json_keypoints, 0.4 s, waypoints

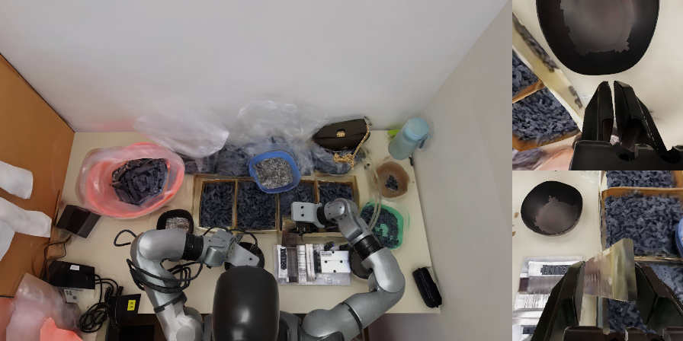R 287 -98 127, -1 70 -72, 100 1 -1, 38. L 199 79 87, -1 0 -100, -89 46 1, 5. Camera 26 -4 1120, 39 1 -92, 3 -100 0
{"right": {"points": [288.3, -181.2, 212.8, 257.6, -98.0, 127.0, 315.7, -97.3, 126.5]}, "left": {"points": [199.8, 78.5, 207.3, 187.6, 84.5, 87.5, 209.6, 73.1, 87.2]}}

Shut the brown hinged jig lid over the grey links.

{"right": {"points": [266.3, -180.8, 221.1, 240.8, -96.8, 136.1, 286.9, -96.0, 135.5]}, "left": {"points": [199.8, 78.6, 207.3, 187.9, 84.4, 87.4, 209.2, 73.4, 87.1]}}
